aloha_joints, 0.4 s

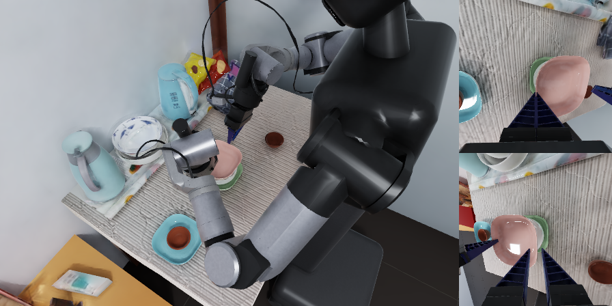R joints -49 -30 45 -112 -49 87 -18, 336 13 142, 21 33 -92, 1 -94 -34, 25. L joints -22 43 -17 -115 57 88 49, 336 160 116, 17 -34 -93, 0 -94 34, 2. Camera 16 545 894, 31 -51 -80, -86 -52 0
[-0.377, 0.759, -0.299, -2.013, 0.998, 1.539, 0.854, 0.02, -0.859, -0.525, 0.790, -1.956, -0.858, 1.523, -0.317, 0.25]

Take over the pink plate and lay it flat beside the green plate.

[-0.379, 0.758, -0.300, -2.013, 0.996, 1.543, 0.853, 0.00, -0.834, -0.488, 0.834, -1.876, -0.801, 1.456, -0.341, 0.00]
